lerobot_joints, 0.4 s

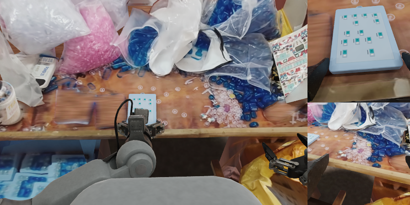R joints -100 61 72 133 40 -31 -25, 424 -329 171, 93 26 -28, 27 -96 1, 100. L joints 22 -64 34 -105 -82 23 -72, 589 35 12, 78 -2 -62, -2 -100 0, 96. Camera 7 12 864, 61 -2 -79, -1 -100 1
{"right_j1.pos": -100.1, "right_j2.pos": 61.4, "right_j3.pos": 72.0, "right_j4.pos": 133.0, "right_j5.pos": 40.3, "right_j6.pos": -30.9, "right_j7.pos": -24.9, "right_grip.pos": 100, "left_j1.pos": 21.5, "left_j2.pos": -64.4, "left_j3.pos": 33.9, "left_j4.pos": -104.9, "left_j5.pos": -81.8, "left_j6.pos": 23.2, "left_j7.pos": -72.2, "left_grip.pos": 95}

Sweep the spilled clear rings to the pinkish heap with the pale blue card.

{"right_j1.pos": -100.1, "right_j2.pos": 61.4, "right_j3.pos": 72.0, "right_j4.pos": 133.0, "right_j5.pos": 40.3, "right_j6.pos": -30.9, "right_j7.pos": -24.9, "right_grip.pos": 100, "left_j1.pos": 19.8, "left_j2.pos": -72.7, "left_j3.pos": 36.5, "left_j4.pos": -99.8, "left_j5.pos": -80.3, "left_j6.pos": 23.4, "left_j7.pos": -73.9, "left_grip.pos": 84}
